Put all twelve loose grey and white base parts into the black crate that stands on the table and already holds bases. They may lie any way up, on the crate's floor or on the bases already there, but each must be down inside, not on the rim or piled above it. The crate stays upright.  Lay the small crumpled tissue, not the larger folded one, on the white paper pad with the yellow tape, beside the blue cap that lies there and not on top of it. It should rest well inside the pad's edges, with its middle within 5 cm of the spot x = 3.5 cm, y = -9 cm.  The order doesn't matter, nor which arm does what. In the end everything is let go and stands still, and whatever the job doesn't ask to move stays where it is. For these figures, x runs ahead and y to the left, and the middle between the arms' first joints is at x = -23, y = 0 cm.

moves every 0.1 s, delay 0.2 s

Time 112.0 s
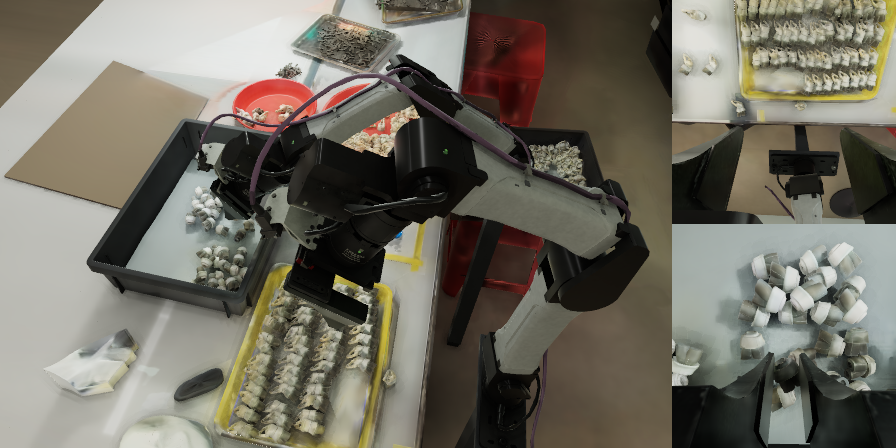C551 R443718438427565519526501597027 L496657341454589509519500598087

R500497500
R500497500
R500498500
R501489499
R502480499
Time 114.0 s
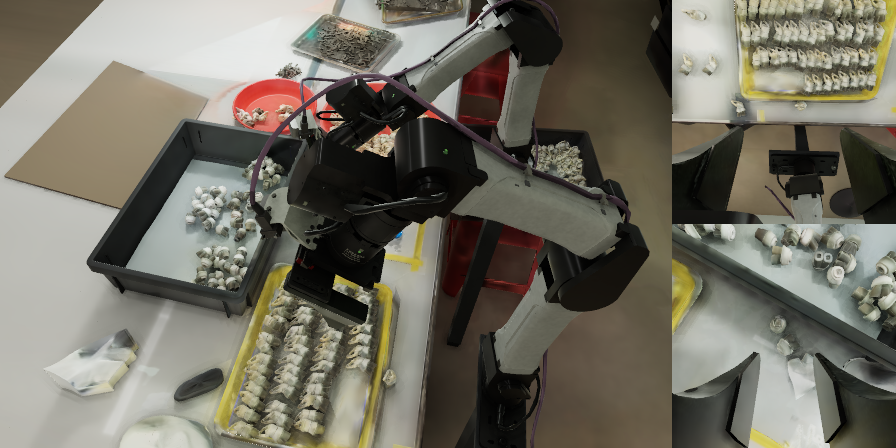C551 R484709446423560478475503597046 L496657341454589509519500598087

R500510498501497501500
R498503497501497502500
R498503497501497502500
R499504498501497501500
R499504498
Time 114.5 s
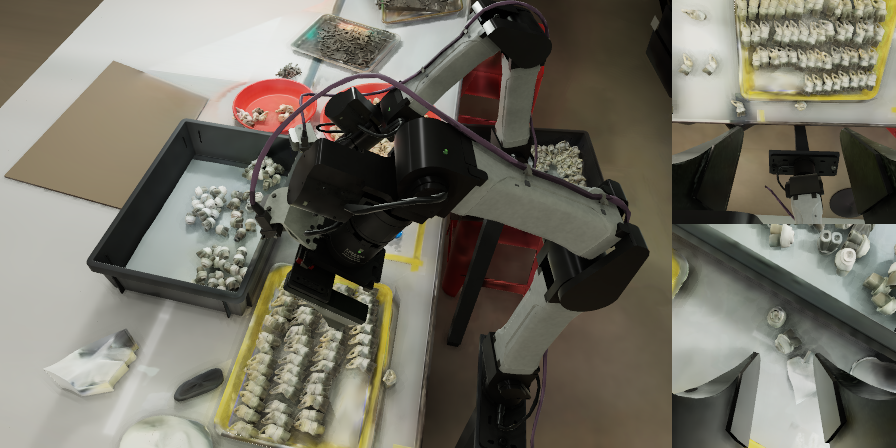C551 R485713446424561478474503597046 L496657341454589509519500598087

R500505498
R501505499
R501503499
hold
hold
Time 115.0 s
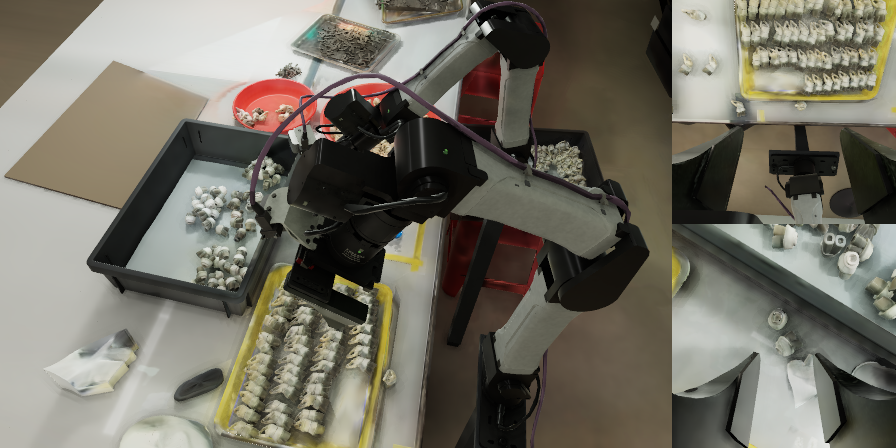C551 R484714445424561476472502596046 L496657341454589509519500598087

hold
R498509501501505497500
R495518503501509494500
R490522501502509494500
R484517499501509497500
R480506496501506501500
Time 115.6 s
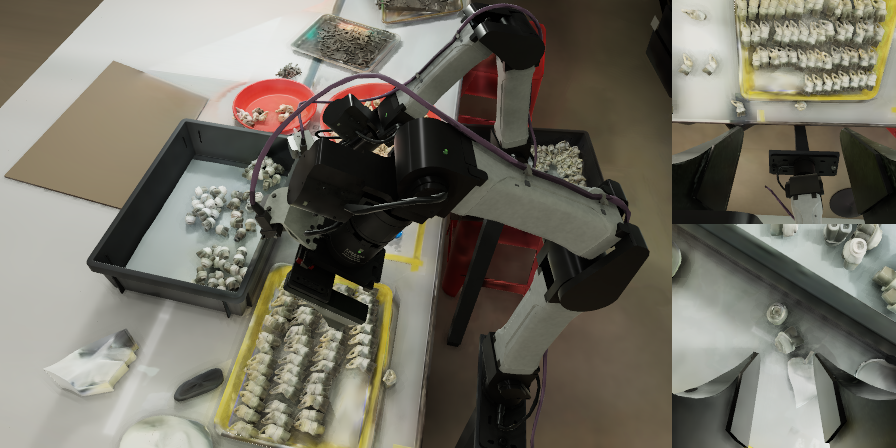C551 R485721446428566479474503597046 L496657341454589509519500598087

R479502495500505503500
R487505497500504501500
R492508498501504499500
R497507499501503498500
R499507499501503497500
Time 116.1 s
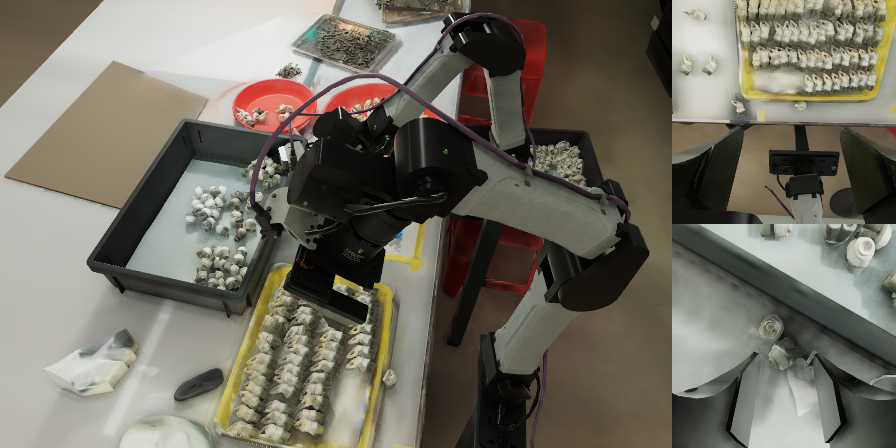C551 R480724445426564480476502597046 L496657341454589509519500598087

R501508499501503496500
R501507499501503496500
R501507499501503496500
R501507499501503496500
R502507500501503496500
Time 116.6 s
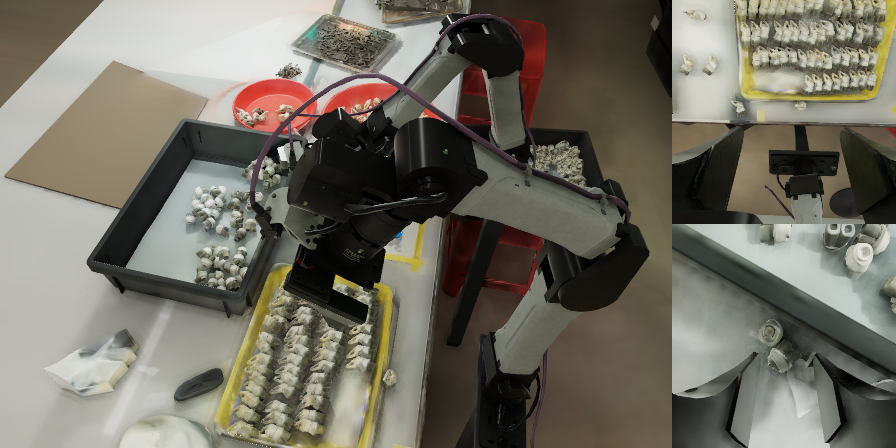C551 R479724445425563480476502597046 L496657341454589509519500598087

R504507500500503496500
R505507501500502496500
R506507501500501496500
R506507501500500496500
R506507501501500496500
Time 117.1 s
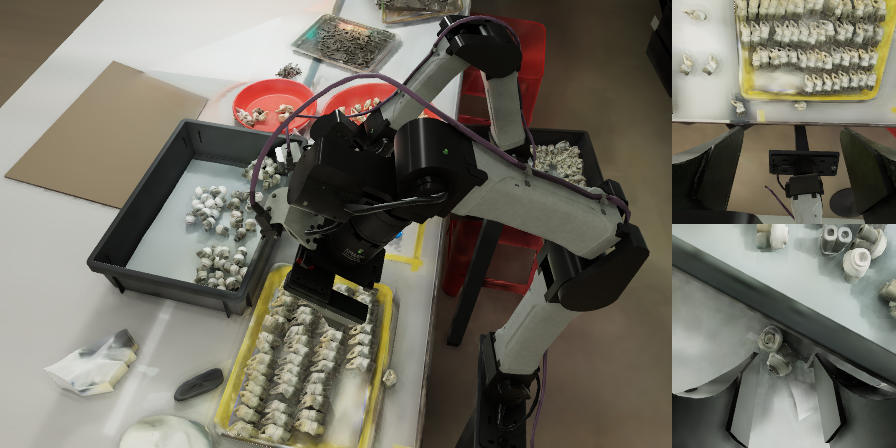C551 R478724444425563482479502598046 L496657341454589509519500598087

R506507501501500496500
R506506501500500497500
R505505500
R504505500
R506504501
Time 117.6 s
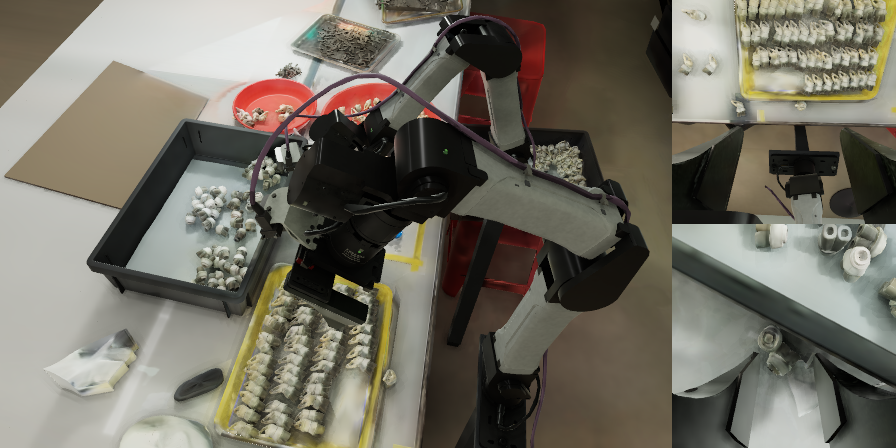C551 R478724445425564483479502598046 L496657341454589509519500598087

R507503501
R510503502
R513503503500499499500
R517503504
R520503504
R521503505
R519501505
R517501505
R515500505500500500500
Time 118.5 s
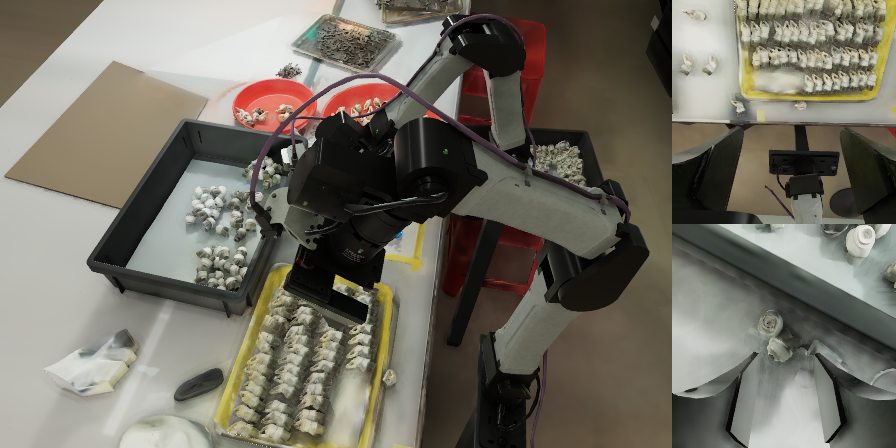C551 R483726445426565483479502598046 L496657341454589509519500598087

R511498504
R508498504
R507497503
R506497503
R506497503
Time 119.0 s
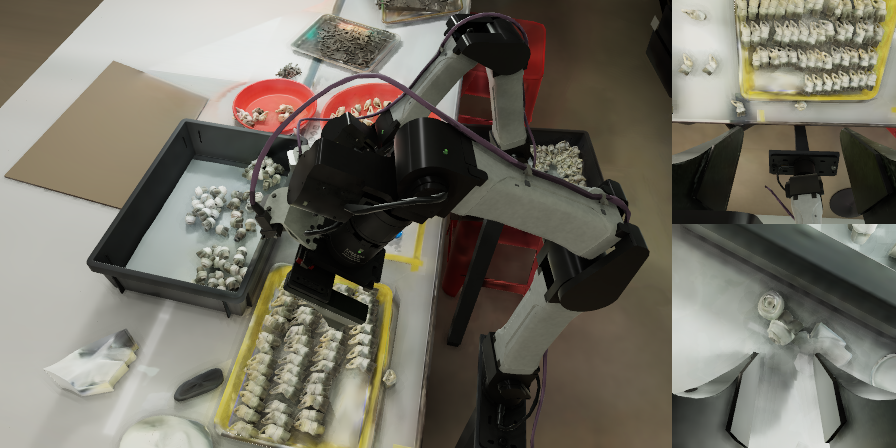C551 R486727446427566483479502598046 L496657341454589509519500598087

R506496503
R506497503
R506496503
R505492503
R505487503
R506480503
R505473502500499501500
R505468505500502500490
R503464507500505500490
R499463511501521498494
R494463514504536497500
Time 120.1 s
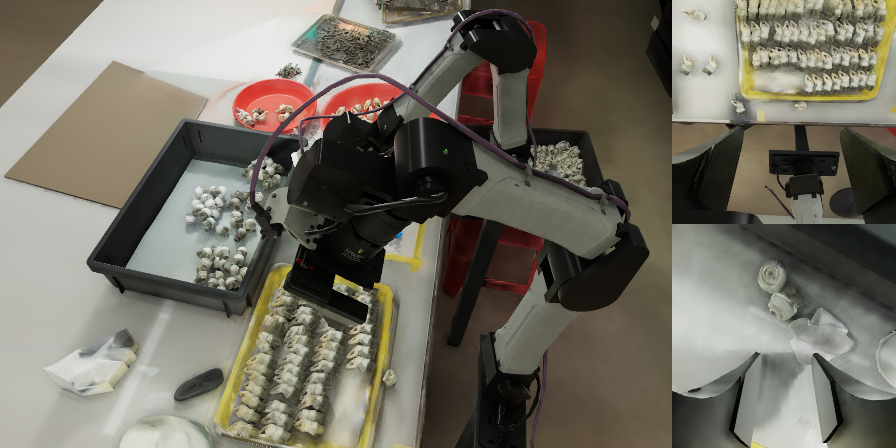C551 R492727447435575485481503598037 L496657341454589509519500598087

R484460508504543500500
R475459503504544504500
R464463494501532509500
R459468487500519511500
R467472491499510511500
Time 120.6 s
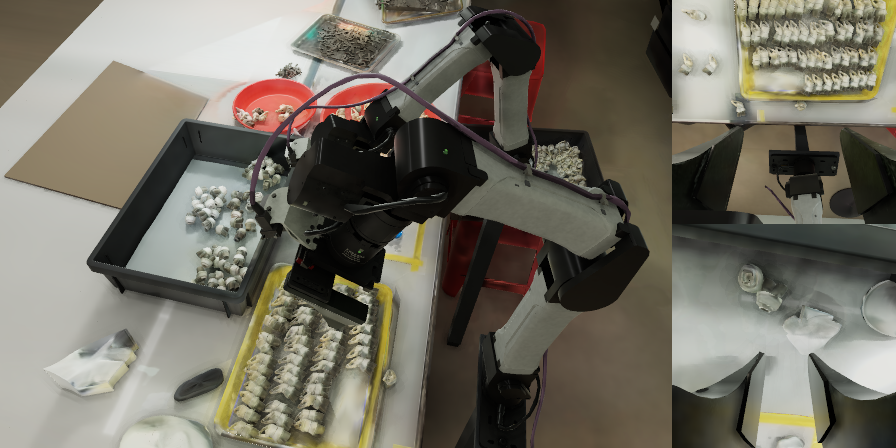C551 R491720444444581513520498598037 L496657341454589509519500598087

R473472496499506512500
R479473501499504512500
R479473501499503512500
R479473500499502512500
R478473500499502512500
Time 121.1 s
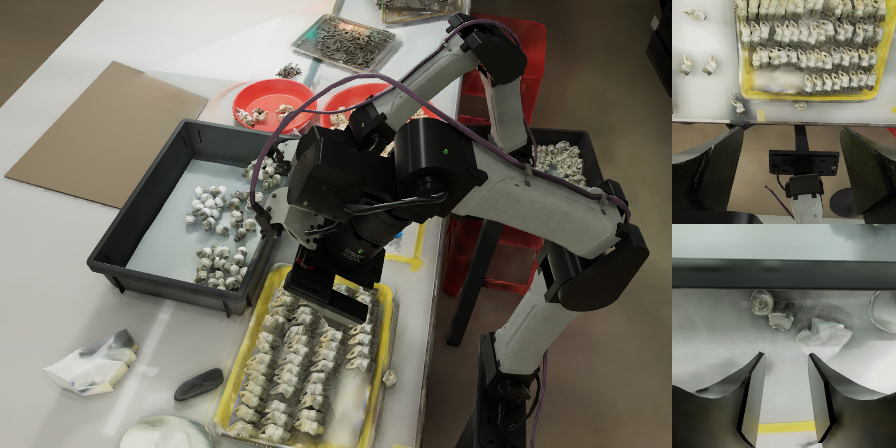C551 R488720442445582518527497596037 L496657341454589509519500598087

R479474499499502512500
R482476499498501510500
R485481498498501509500
R489484498498500507500
R492486498499500506500
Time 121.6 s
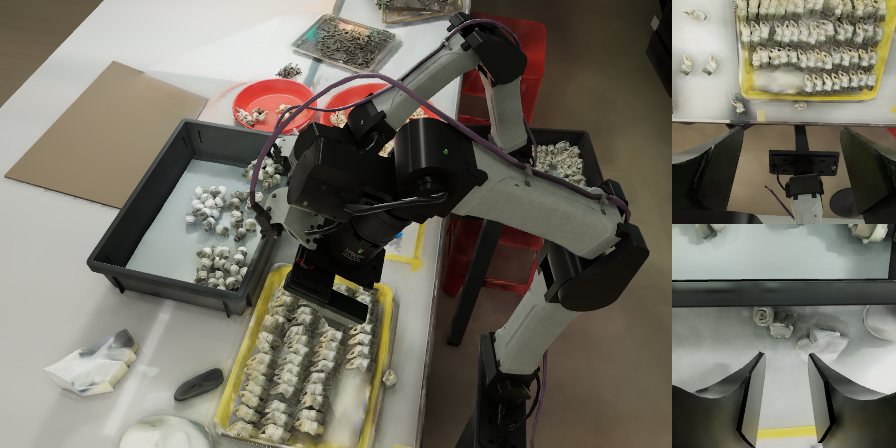C551 R485717442441579519529498596037 L496657341454589509519500598087

R495489499499500504500
R498493499
R499498500
hold
R501502500
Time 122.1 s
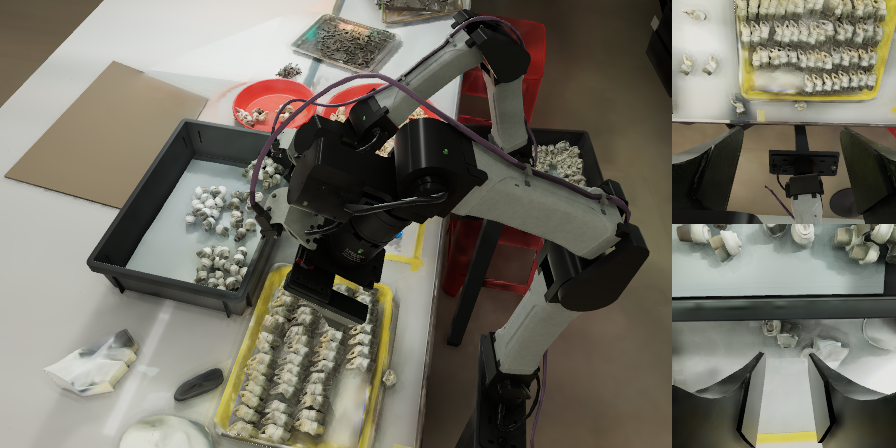C551 R483713442437575519529501596037 L496657341454589509519500598087

R501502500
R501502500
R501502500
R501502500
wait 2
R501502500
R501502500
hold
R496507499500499501500
R491513498499499503500
R490522498
R493533499
R500543501501499496500
R507549504502499493500
R511544505502499492500
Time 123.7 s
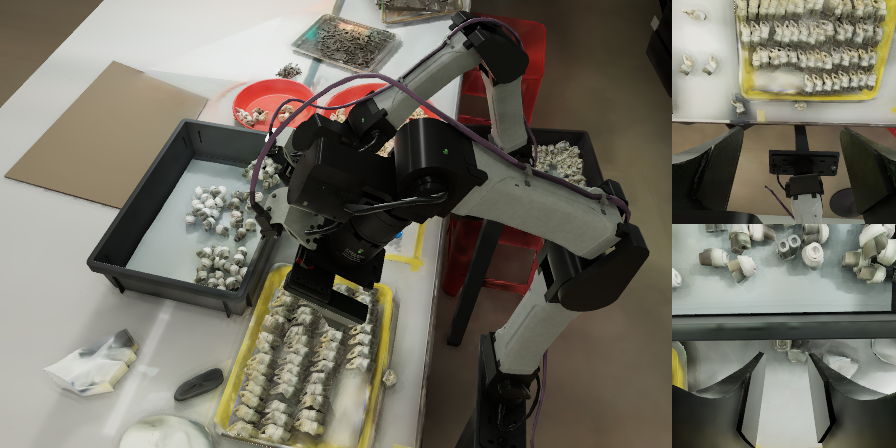C551 R478715440432571517529505596037 L496657341454589509519500598087

R512539506502499492500
R511532505502499493500
R511529505502499494500
R511528505501499494500
R511527505501499494500
